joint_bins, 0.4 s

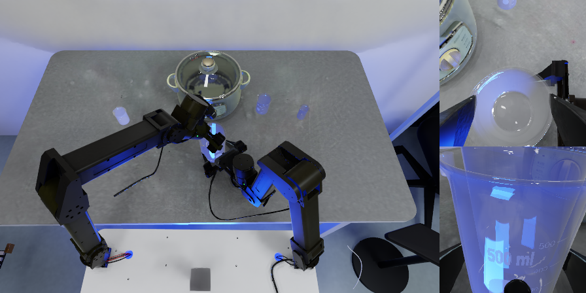R joints 39 116 30 73 1 -2, 355 -32 43, 77 59 -25, 61 -79 2, 87. L joints -40 103 83 -30 2 4, 355 -28 152, 43 -46 -77, -73 -69 0, 73. Camera -90 -47 859, 48 -1 -87, 1 -100 1

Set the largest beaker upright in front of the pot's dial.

128 128 128 128 128 128 222 128 129 120 137 128 128 179
